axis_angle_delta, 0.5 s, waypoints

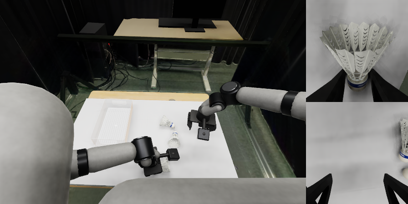R 464 -153 106, 0 0 -100, 22 98 0, 71. L 313 49 33, 2 -18 -98, -98 -17 1, 35. Base. Camera 65 59 693, 70 0 -71, 0 -100 0

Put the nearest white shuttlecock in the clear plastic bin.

right position: 0.0 0.0 0.0; rotation: -0.37 -0.18 -0.91 0.1; gripper: 7.2
left position: 0.1 0.0 0.0; gripper: 2.4
base: 0.0 0.0 0.0
